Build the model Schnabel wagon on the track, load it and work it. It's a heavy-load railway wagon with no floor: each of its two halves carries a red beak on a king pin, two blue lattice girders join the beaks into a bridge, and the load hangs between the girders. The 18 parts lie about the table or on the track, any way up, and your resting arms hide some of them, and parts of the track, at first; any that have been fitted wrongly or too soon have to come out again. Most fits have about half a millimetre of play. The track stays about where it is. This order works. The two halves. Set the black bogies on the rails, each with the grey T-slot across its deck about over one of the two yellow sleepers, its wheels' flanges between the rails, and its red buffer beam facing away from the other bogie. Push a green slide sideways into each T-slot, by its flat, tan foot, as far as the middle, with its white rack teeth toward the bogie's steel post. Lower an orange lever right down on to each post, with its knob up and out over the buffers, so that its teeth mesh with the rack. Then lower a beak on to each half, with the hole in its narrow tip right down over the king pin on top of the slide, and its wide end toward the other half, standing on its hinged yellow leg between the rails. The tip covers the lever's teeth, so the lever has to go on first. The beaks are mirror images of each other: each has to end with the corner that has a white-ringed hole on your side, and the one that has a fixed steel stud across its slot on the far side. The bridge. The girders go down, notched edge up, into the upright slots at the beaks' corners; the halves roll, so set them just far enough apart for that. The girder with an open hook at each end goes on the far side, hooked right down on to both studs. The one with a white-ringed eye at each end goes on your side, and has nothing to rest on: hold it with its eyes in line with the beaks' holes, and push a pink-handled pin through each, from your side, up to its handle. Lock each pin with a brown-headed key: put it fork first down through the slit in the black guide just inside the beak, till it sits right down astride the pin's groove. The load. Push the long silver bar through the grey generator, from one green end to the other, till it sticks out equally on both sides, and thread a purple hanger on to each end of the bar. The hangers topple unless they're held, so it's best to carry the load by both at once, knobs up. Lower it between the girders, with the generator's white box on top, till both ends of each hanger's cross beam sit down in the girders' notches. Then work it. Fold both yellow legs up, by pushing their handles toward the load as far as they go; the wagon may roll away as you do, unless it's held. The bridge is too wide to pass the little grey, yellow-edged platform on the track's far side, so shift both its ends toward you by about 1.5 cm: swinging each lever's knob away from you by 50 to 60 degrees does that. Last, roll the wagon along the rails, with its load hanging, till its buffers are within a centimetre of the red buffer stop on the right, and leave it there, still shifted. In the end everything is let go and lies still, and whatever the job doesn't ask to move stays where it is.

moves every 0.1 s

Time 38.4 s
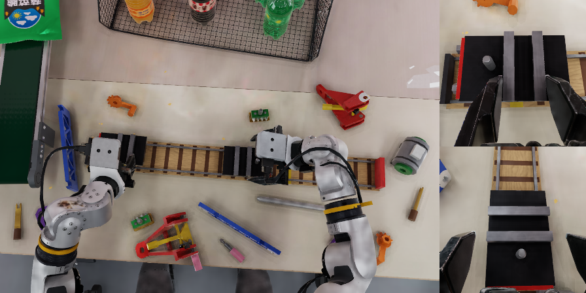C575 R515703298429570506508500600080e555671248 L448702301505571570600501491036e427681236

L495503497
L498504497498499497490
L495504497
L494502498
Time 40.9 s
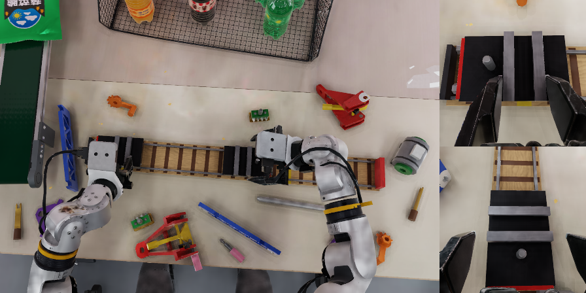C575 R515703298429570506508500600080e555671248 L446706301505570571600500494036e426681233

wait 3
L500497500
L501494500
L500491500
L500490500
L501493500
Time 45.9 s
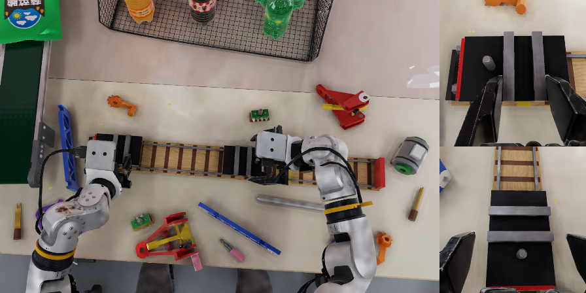C575 R515703298429570506508500600080e555671248 L447703301505569572600500493036e425681233

L502503499498501499490
L501503499
L501504499
L500502499
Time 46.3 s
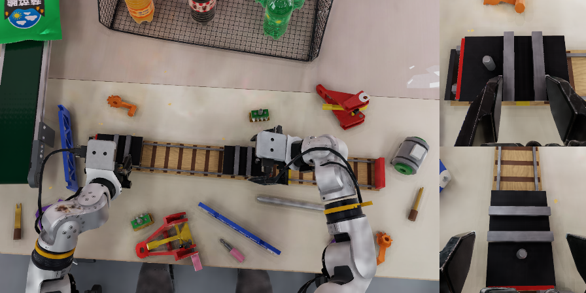C575 R515703298429570506508500600080e555671248 L447703301506570571600500492036e425681233

L500502499
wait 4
L500504500
L500507500
L500507500
L500508500
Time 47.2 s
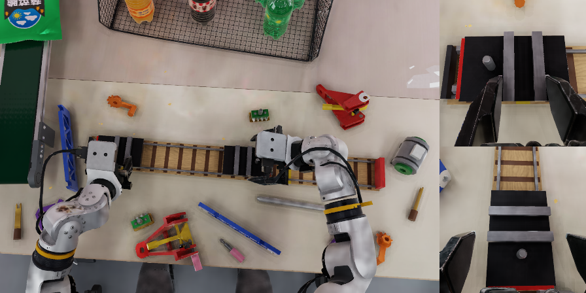C575 R515703298429570506508500600080e555671248 L447705300506571571600499492036e425681233

L501508500
L501508501
L500506500
L501505499
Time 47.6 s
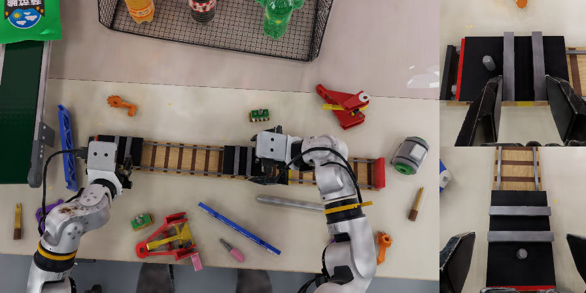C575 R515703298429570506508500600080e555671248 L446706301505569572600500493036e425681232

L500500500500500500490
hold
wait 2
L500500500500500500517
L500500500500500500517
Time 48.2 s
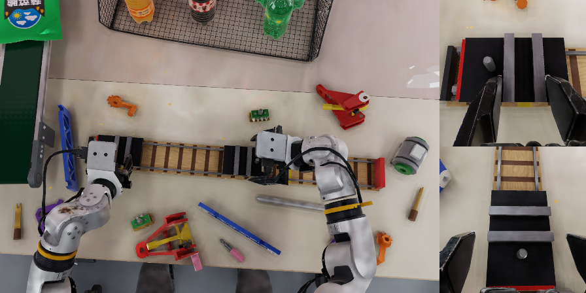C575 R515703298429570506508500600080e555671248 L446705302505568573600499493043e425681232

L500501500500500500514
L500507495497501501500
L500507495497501501500
L500506496
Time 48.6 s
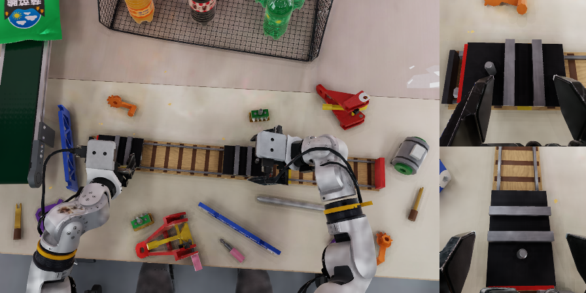C575 R515703298429570506508500600080e555671248 L446705302506568573600499493051e425681232

L500504497
L500496492
L499488486
L500479483
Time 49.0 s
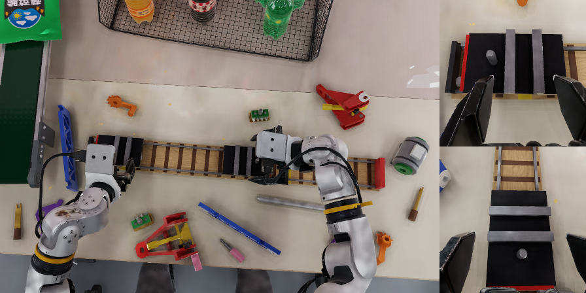C575 R515703298429570506508500600080e555671248 L446704298505570572600500493051e425681231

L500476484
L501483489
L502492495
L501498499
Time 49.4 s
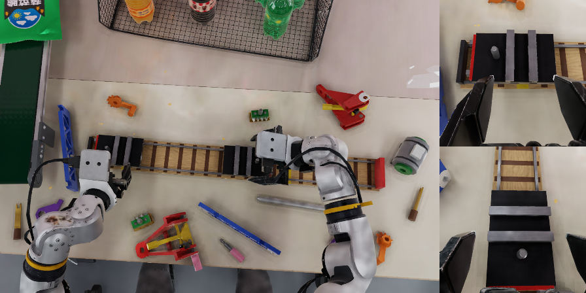C575 R515703298429570506508500600080e555671248 L446699295505569572600500493051e423680230

hold
hold
R498491503501502501500
R495481507502504501500
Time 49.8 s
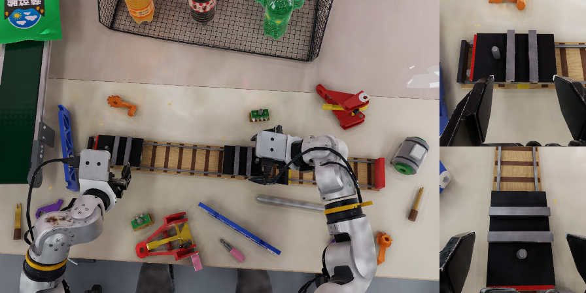C575 R515703298429570506508500600080e555671248 L446699295505569572600500493051e423680230

R488470516504511503500
R482465525506516505500
R480464533507524507474
R480465539508529508474
